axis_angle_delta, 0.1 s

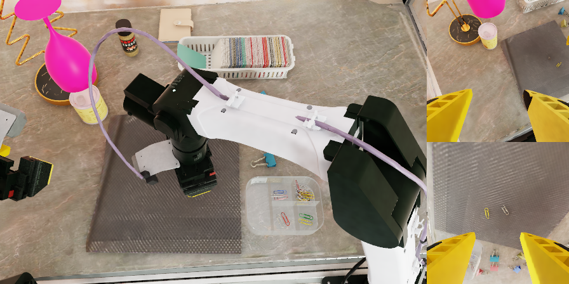R 238 25 86, 3 4 -100, 96 29 4, 69. L 235 304 166, 52 -25 -82, -42 -91 1, 79. Camera -21 -11 703, 45 -1 -89, -5 -100 -1

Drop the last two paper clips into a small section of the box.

right position: -0.5 0.9 -3.4; rotation: -0.27 0.12 0.96 10.1; gripper: 7.0
left position: 0.0 0.0 0.0; rotation: -0.65 0.73 -0.21 0.1; gripper: 8.0
